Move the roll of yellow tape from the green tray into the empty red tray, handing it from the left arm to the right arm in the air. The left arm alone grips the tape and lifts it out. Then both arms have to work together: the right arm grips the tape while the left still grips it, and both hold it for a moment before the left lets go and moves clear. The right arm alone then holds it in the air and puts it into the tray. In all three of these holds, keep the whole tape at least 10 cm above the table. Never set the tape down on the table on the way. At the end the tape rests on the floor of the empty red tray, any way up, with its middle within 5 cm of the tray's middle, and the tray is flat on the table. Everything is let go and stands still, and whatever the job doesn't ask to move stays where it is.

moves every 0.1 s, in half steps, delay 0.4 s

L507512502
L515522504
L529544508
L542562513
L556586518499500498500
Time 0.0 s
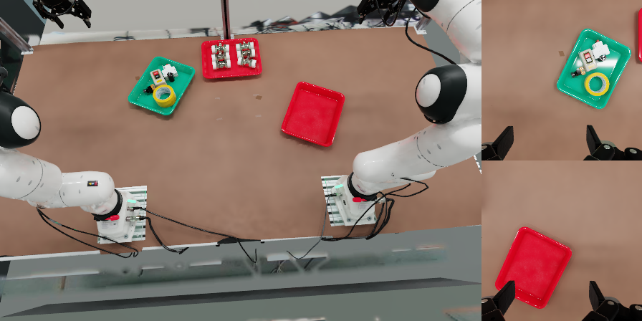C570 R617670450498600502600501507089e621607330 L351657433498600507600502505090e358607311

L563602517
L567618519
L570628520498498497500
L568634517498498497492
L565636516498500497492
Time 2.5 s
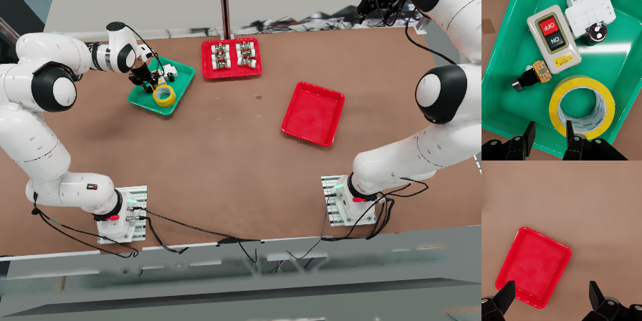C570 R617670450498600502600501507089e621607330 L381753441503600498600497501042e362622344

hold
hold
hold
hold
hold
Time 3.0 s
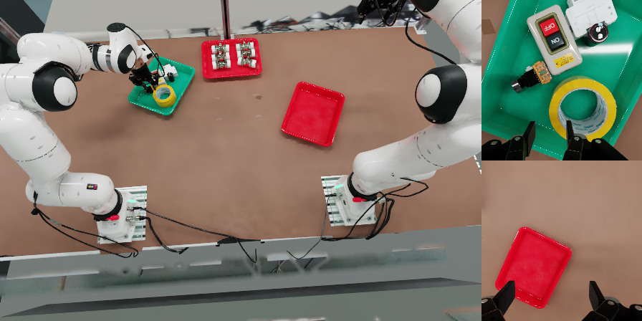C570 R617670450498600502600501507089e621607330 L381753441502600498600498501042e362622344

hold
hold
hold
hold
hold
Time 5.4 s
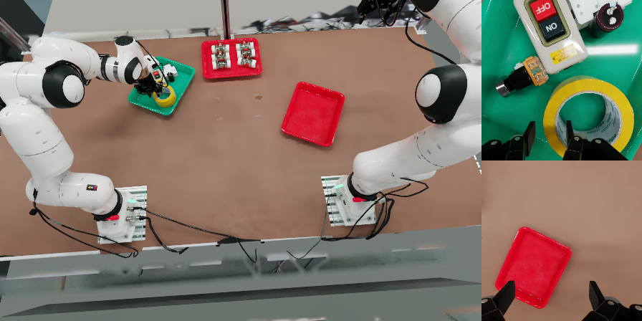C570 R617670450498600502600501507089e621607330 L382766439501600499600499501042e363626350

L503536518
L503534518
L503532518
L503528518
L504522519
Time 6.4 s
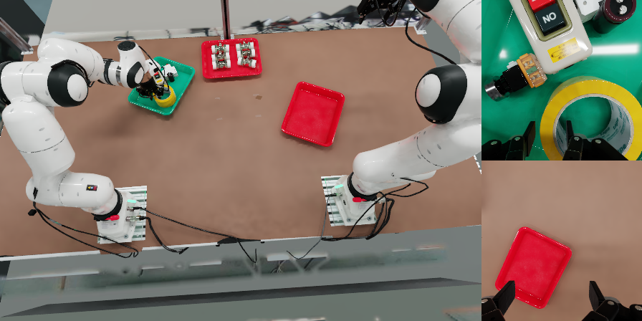C570 R617670450498600502600501507089e621607330 L382772439501600500600499501042e364629353

L500510507499500498476
L504510492497502500479
L504510492497502500479
L504510492497502500479
L504510492
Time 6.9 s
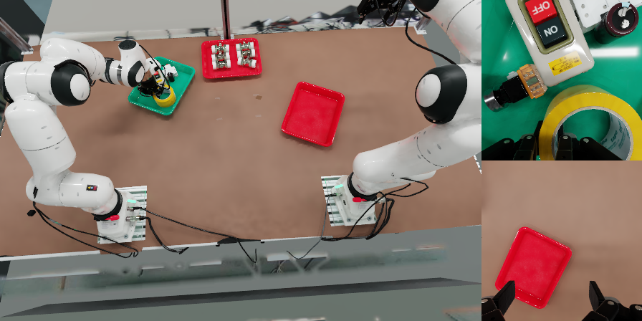C570 R617670450498600502600501507089e621607330 L382773442501600501600499502022e364631354

L504510492
L504510492
L504510492
L504510492
L504510492
L504510492
L504510492
L504510492
L504510492
L504510492
L504510492
L504494492
L504480492
R486504495500500503500 L504452492
R474508492500500507500 L504422492
R448516484499500516500 L506382491498502497490
R426520478500500523500 L509348488
R402526469500500533500 L523320478500500480490
R385528461499500538500 L537308469499500463490
R372528454499502546500 L557316459499502448490
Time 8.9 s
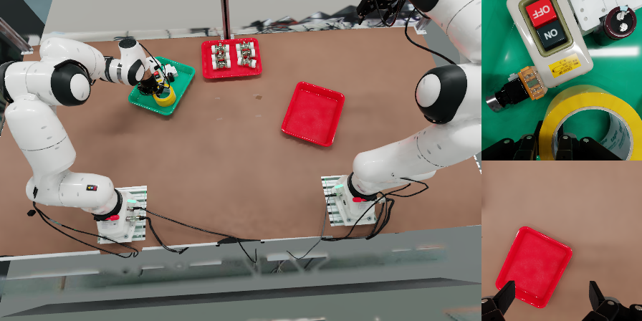C570 R616671450497600501600502507089e620607330 L382771443501600500600499502022e363630353

R367526447499500548500 L567330452499502443490
R366526446500500553500 L583356447503502440490
R369524446500500553500 L601378444503502440490
R374522450500500553494 L612398443503504440490
R378522452500500553494 L618410444504504442490
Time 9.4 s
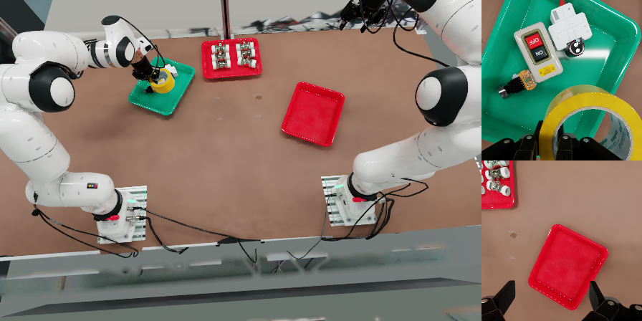C570 R596677446476597499597524506089e620607328 L388744445516599500599484503022e361621343

R381518455501500554489 L619422445505504441490
R382518456501502554494 L619428448505502441490
R383516458501502554489 L617434449505502441490
R384514460498502554494 L617438452507500440490
R384510462498502554489 L618442454507500440490
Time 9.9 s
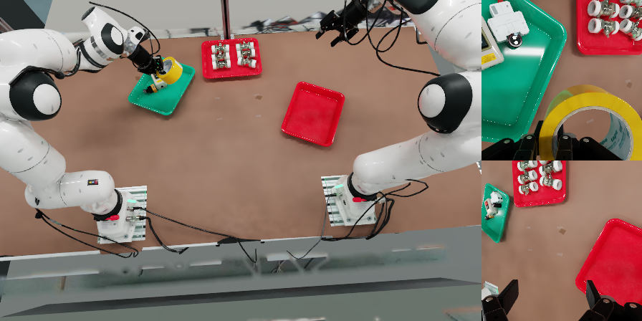C570 R571682439445583496583555505083e620606325 L407726440550587501587450504022e359615334

R383510468500502553495 L620446457507500440490
R380514473500502553490 L623452460507500440490
R376518478499502551495 L625458466509500438490
R368520482497502552489 L628462471507498437490
R365518484497502552494 L631466474507498437490
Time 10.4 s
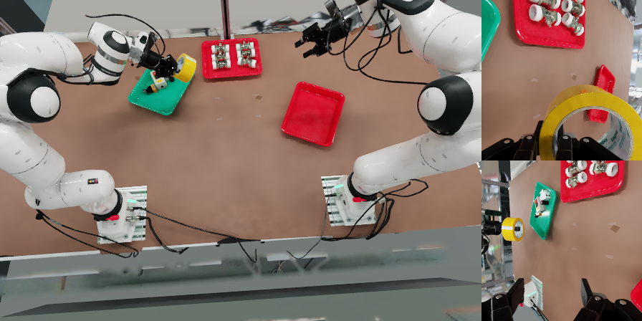C570 R548685432419559494559581503069e619606325 L430719434577564502564423503022e360615334

R364514485497500550489 L632466478507496440490
R368510487496500548495 L630466482508496441490
R380504490497500542491 L623464490507496447490
R389500496499500538495 L618462496508496451490
R405494504500500530500 L600462502509494458490
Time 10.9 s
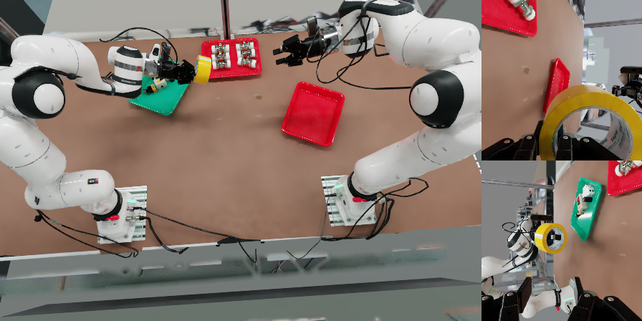C570 R524688427404529494529596501055e616608332 L454716428594533503533406503022e361619339

R416490508500500527500 L586462508509492466490
R434488512502500519500 L566462508508492474490
R447488513501502512500 L552460509507494482490
R461488512500502507500 L536458511508494487490
R471486512502502506500 L526458511507492490490
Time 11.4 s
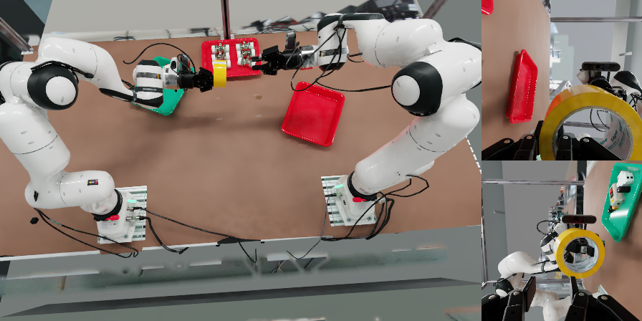C570 R504691423400506493506600499046e609611343 L475717423600508502508400502022e363627350

R480488510 L516460511508492491490
R486490511 L510464510507492492490
R488494511 L507466510507492492490
R488494511 L507468510507492492490
R488494511 L507468510507492492490
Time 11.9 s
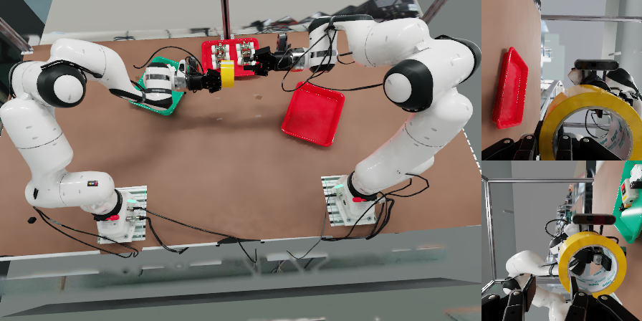C570 R496690423400500493501600498046e606613347 L483716423600502502502400502022e365631354

R490496510 L507468510507492492490
R492500506 L505470506505494494490
R496502505 L500478503505496496490
L496486501
L492490499
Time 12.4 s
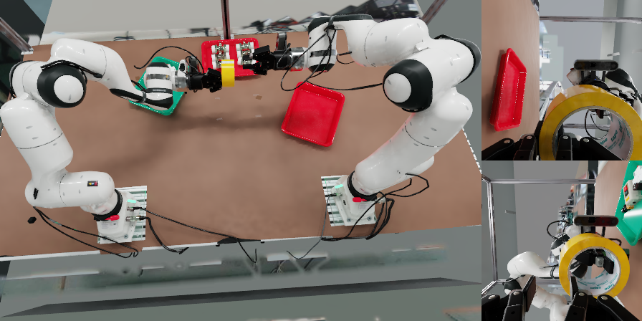C570 R495689424400499493499600499046e606614347 L484715424600501503501400501022e365631354

L492494499
L494496495
L497498492
L498500491
L498502491
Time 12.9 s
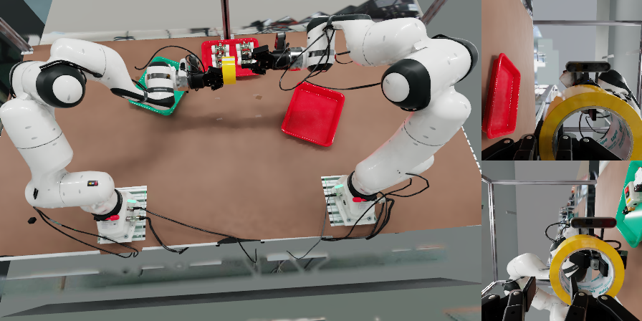C570 R494689425400499494499600499046e606614348 L485712425600498506498400499022e365631354

L498502491
L499502496
hold
hold
hold
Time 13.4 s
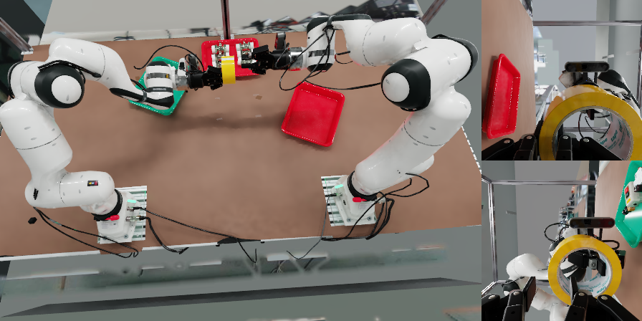C570 R494689425400499494499600499046e606614348 L484712424600498506498400498022e365630353

hold
R483500500
R466502501
R446502498
R435504497
R435508497
R453508501
R462510506
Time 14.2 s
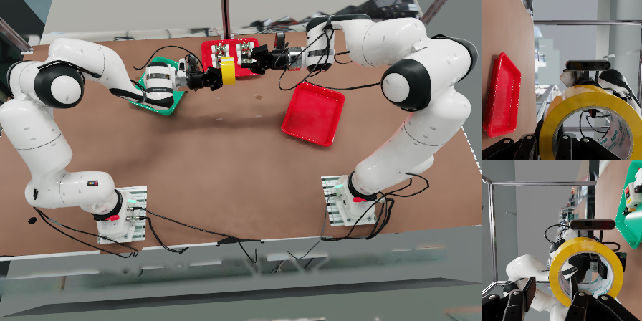C570 R493689425400499494499600499046e605614348 L484712424600499505499400498022e365630353

R469508508
R470506507
R469506506
R474506502
R474506502
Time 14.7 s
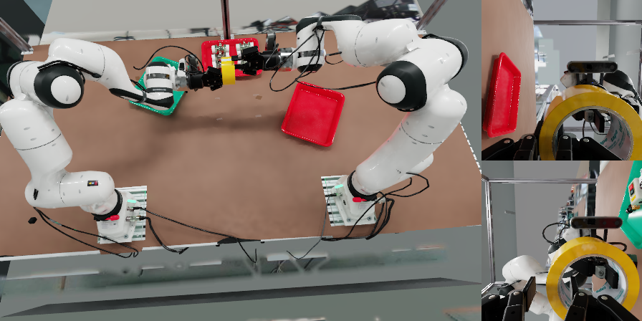C570 R484689423400499494499600499046e602615349 L484712424600499505499400498022e365630353

R475506504
R478506504
R478506504
R481506504
R485506504
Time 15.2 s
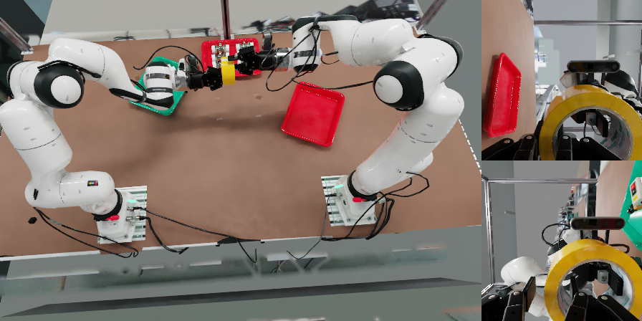C570 R481689423400499494499600499046e601616350 L484712424600499506499400498022e365630353

R488506504
R491504504
R491504504
R491504504500500500460
R491504502500500500460
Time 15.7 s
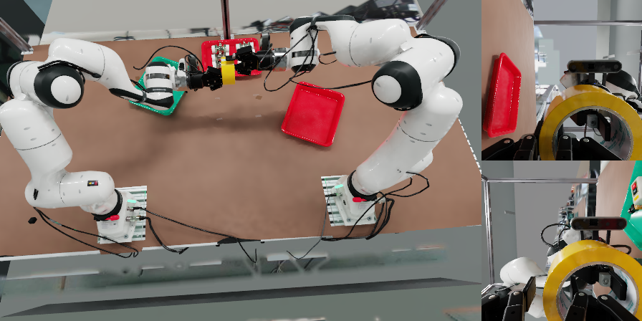C570 R479689423400499494499600499046e600617351 L484712424600499506499400499022e365630353

R494504502500500500460
R496504501500500500472
R497502500500500500477
R499500498500500500477
R499500498500500500477 L503500498
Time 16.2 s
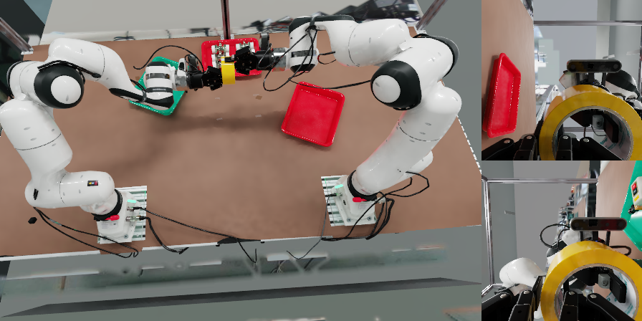C570 R478689424400499494499600499026e600617351 L484712424600499506499400499022e365630353

L503500498
L503500498
L503500498
L503500498
L503500498
L503500498
L503500498
L503500498
L503500498
L503500498
L503500498
L503500498
L503500498
L503500498
L503500498
L503500498
L503500498500500500525
L503500498500500500525
L503500498500500500525
L500504500498500501516
R505492504 L492508503
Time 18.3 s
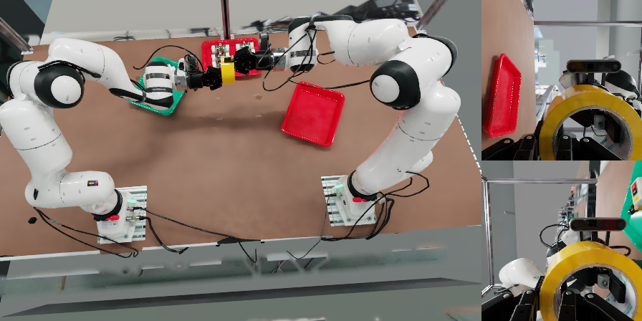C570 R478690424400499494499600499023e600617351 L484712424600499506499400499022e365630353

R508490507 L488510507
R508488507 L486510508
R509490506 L488510507
R508492504 L491508504
R507494500 L496508501
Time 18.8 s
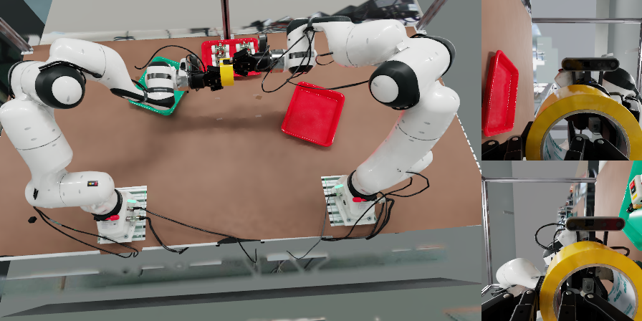C570 R477691423400500494500600499023e599618352 L486711423600498504498400499046e365630353

R505494496 L499506496
R504494495 L501506494
R502494493 L501504494
R504496495 L502502496
R504498495
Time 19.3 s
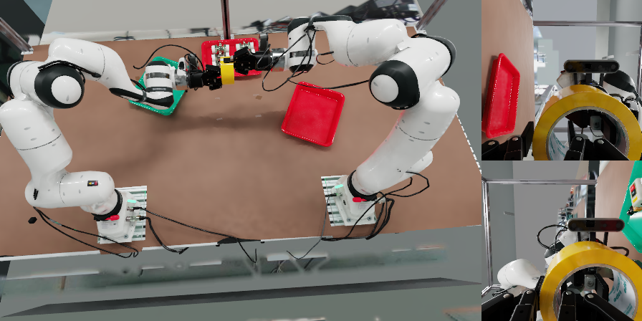C570 R477690425400500495500600499023e599618352 L484711425600498506498400499046e365630353

R502498496
R502500496
R502502496
R502502496
R502502496
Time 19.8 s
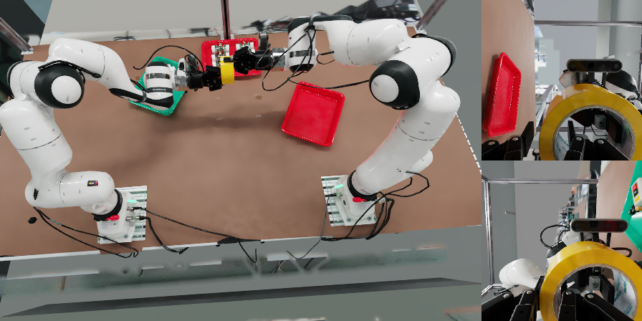C570 R477690424400499494499600499023e600618352 L484712424600499506499400500046e365630353

R502502496
R502502496
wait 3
L482500499
L464500499
L429500496
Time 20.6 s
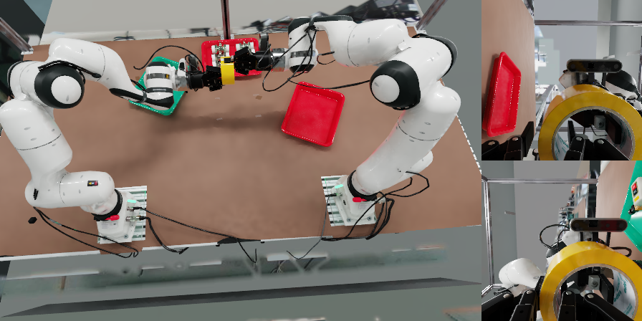C570 R478690424400499494499600499023e600617351 L484712424600499505499400500046e364630353

L402498489
L373492481
L354488475
R514500499499500496490 L357486470
R529502498501500492490 L370484468
R558504497502500483490 L402484466
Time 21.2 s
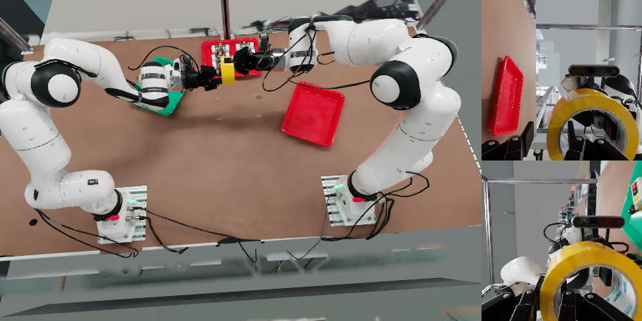C570 R478690424400499494499600499023e600617351 L476714426600499507499400500046e361629353

R581506494502500476490 L429484469
R607508492503500465490 L458484471
R624510489503502458490 L479484476
R638514486505502451490 L489484478
R642518483506502448490 L492484479
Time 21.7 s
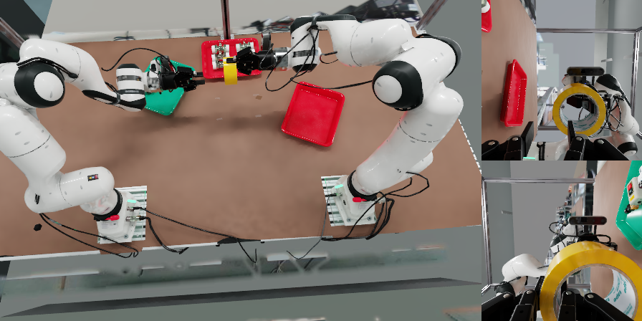C570 R482690424400503494503600499023e602616349 L453714425600498508498400499046e354625348

R641526481506502445490 L492484479
R637532482506502445490 L493484480
R631538484506502445490 L492488483
R626542488506502445490 L494492489
R620546490506502445490 L498496494
